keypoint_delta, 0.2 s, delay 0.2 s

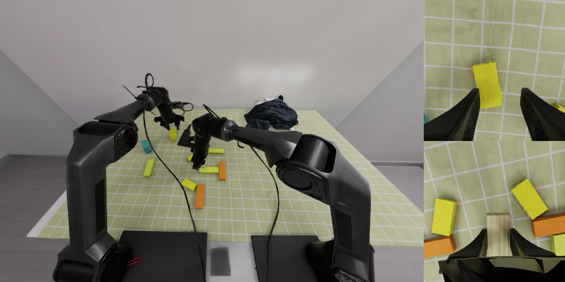R -56 451 293, -17 99 3, 21 1 98, 29. L -208 427 501, -1 97 23, 100 -1 6, 44. Camera 504, 1 73 68, 100 -1 0

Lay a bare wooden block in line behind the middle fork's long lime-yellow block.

R481499494508501527492500471 L492503501493500514487500494
